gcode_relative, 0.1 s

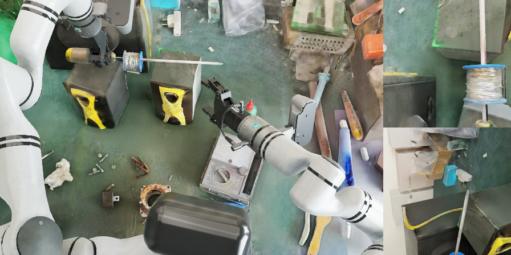R 396 31 269, 60 68 -42, -44 -15 -88, 63. L 480 294 225, 17 -3 -99, -98 -15 -16, 24. Camera -89 -41 1106, 44 10 -89, 22 -98 0

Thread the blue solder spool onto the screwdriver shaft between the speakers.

T1 G91 G1 X0.5 Y-0.6 Z-0.5 A0.0 B0.0 C0.0 S64.2
T2 G91 G1 X0.0 Y0.0 Z0.0 A0.0 B0.0 C0.0 S0.0
